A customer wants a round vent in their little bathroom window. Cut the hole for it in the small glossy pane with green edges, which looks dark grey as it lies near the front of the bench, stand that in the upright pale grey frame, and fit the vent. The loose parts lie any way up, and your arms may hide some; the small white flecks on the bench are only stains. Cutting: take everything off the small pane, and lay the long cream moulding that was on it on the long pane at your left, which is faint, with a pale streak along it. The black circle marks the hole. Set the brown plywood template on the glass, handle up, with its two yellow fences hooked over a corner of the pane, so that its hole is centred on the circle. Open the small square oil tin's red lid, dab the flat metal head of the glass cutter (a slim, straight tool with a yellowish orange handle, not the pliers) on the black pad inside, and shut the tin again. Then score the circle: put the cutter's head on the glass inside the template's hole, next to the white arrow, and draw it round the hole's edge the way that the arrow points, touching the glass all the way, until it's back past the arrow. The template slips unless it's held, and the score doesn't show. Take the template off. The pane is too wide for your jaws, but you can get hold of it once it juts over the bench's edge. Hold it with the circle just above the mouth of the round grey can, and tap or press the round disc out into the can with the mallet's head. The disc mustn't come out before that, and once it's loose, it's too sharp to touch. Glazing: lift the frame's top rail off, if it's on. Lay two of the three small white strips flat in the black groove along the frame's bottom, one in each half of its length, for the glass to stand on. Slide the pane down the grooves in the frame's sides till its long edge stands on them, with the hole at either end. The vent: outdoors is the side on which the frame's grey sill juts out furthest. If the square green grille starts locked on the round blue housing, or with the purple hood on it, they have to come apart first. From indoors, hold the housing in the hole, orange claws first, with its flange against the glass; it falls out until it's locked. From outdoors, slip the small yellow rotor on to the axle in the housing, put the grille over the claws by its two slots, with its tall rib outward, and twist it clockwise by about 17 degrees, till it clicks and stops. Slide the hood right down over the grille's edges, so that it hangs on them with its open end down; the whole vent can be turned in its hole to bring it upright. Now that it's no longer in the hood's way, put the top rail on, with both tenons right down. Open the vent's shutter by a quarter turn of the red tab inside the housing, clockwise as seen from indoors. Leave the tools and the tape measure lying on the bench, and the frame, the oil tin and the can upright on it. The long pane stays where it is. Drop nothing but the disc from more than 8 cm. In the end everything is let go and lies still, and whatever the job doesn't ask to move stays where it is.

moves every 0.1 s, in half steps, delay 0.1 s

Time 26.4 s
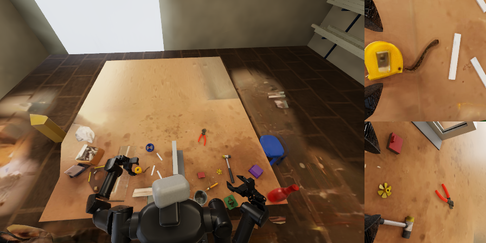C551 R589779336462556573590503544093e562761225 L394821363534594501499501400080e373745277

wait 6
L494476499
L486452499
L487426497506512501500
L494414489511522501500
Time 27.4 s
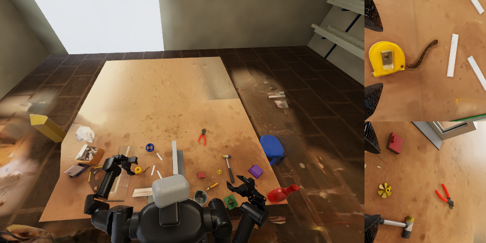C551 R589779336462556573590503544093e562761225 L392813362535594500495502400080e370743275

L515448480520540502500
L533488471525552503500
L542508460523556502500e480480472
L538506461524556504500e482480478
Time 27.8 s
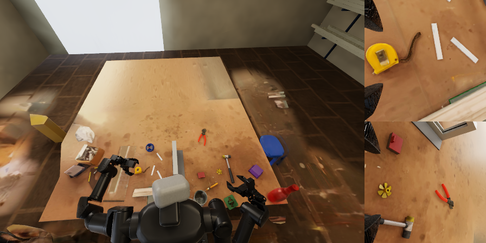C551 R589779336462556573590503544093e562761225 L398806358535594505462519410081e366738271

L539506463525556503500
L542508460524556501500
L541506462524556504500
L541506464524556504500
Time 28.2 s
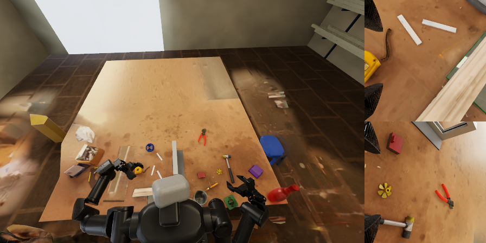C551 R589779336462556573590503544093e562761225 L406807351536593509429533438081e363736268

L542506463525556503500
L542504466525556503500
L542502466525556503500
L544500469526556500500
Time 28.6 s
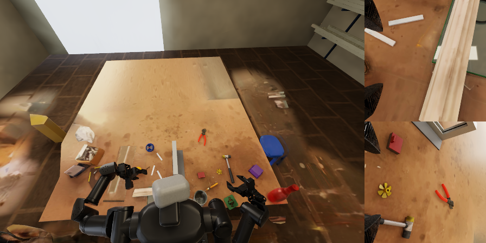C551 R589779336462556573590503544093e562761225 L415808343538592511410539480081e363736267

L546500468526556500500e516526497
L546500471527556501500e517530496
L541498477523544500500
L531496485517532499500
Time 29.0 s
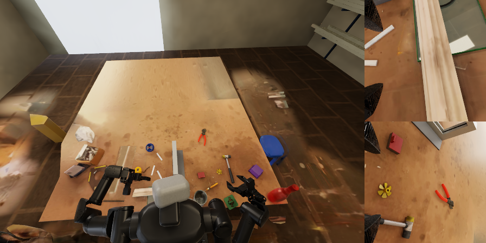C551 R589779336462556573590503544093e562761225 L423809337541590511410538522081e365739266

L526498487513528500500e496494495
L527498486513528500500e486480496
L520500484515530503500
L525500483514530501500
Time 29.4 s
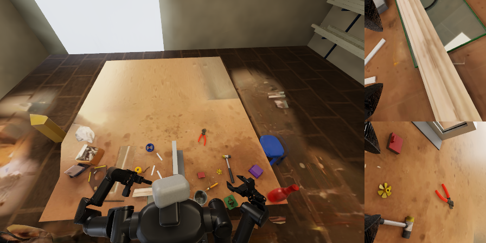C551 R589779336462556573590503544093e562761225 L427809334544589511417535544081e364738265

L526500481513528500500e478462495
L526500481514528501500e472452497
L526504469519542505500
L541504464524554501500
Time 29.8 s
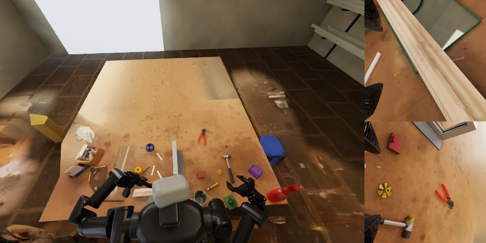C551 R589779336462556573590503544093e562761225 L432809331546588512430527566081e361732264

L547504457524560501500
L549506452523558502500
L549504455525558503500
L547504457524558501500
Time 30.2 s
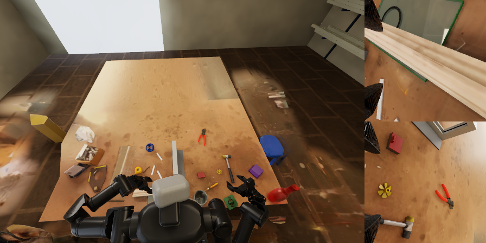C551 R589779336462556573590503544093e562761225 L441810324548587509464510593081e358727263

L538504461518546500500
L530504470514534499500
L517502483507518499500
L505500493
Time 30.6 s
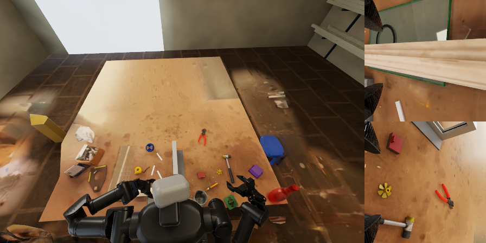C551 R589779336462556573590503544093e562761225 L447811318550586505489500599081e357725262

L501498502
L503498503
L503498503
hold
hold
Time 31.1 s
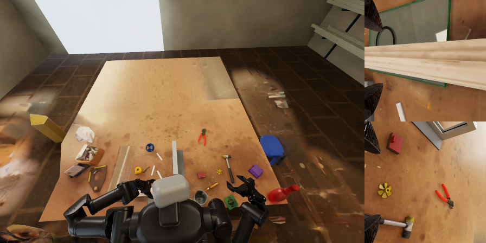C551 R589779336462556573590503544093e562761225 L447811318550586506489500599081e358726263

hold
L508514504
L515530506500502500500
L518540506498504501500
L518542506
L514532504
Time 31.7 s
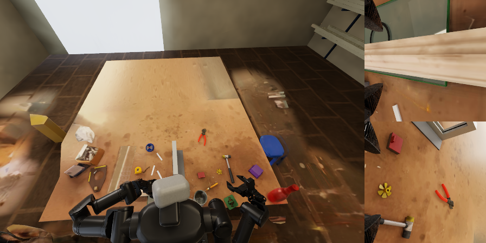C551 R589779336462556573590503544093e562761225 L450817320549587505491499600081e360731264

L510524500
L508520501e503502513
L508518501e501498514
L503510500500502500464
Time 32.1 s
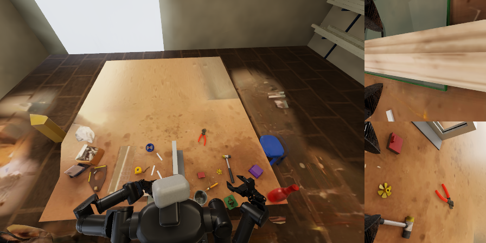C551 R589779336462556573590503544093e562761225 L452822320549587505491500600081e362734266

L500504500500502500464
L500502500500500500472
L500502503500500500488
L501500502500500500488
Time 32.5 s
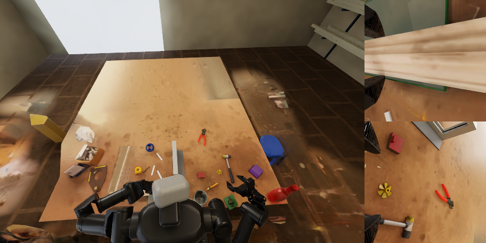C551 R589779336462556573590503544093e562761225 L452822320550587504492500600058e362734267

L500500500500500500488
L500500500
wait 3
L500480500
L500460500
L490438503502498499490
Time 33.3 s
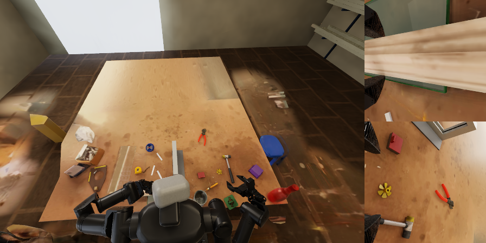C551 R589779336462556573590503544093e562761225 L452819319549587504492501600058e361731266

L478430502
L431462494503490497490
L395494485503484497490
L362518473498482501490
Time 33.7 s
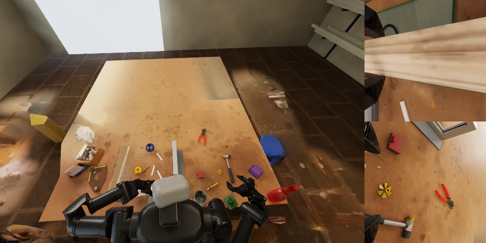C551 R589779336462556573590503544093e562761225 L441811318552585509485499599058e356716261

L365518470499482498490
L361522469497480500490
L361522466496482501490
L363518477497478500490
